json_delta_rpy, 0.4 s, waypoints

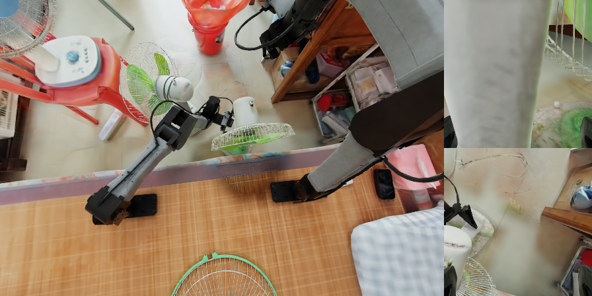R 435 -221 534, 31 -2 -95, 49 -85 18, 91. L 326 -151 141, -40 -90 -14, -88 43 -21, 92. Camera 61 0 901, 20 -7 -98, -9 -99 5

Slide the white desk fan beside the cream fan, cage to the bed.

{"right": {"position": {"x": 0.0, "y": 0.1, "z": 0.0}, "rotation": {"roll": 0.0, "pitch": -0.1, "yaw": 0.0}, "grip": 0.94}, "left": {"position": {"x": 24.2, "y": 45.8, "z": -13.3}, "rotation": {"roll": 17.1, "pitch": -14.9, "yaw": 7.1}, "grip": 0.94}}
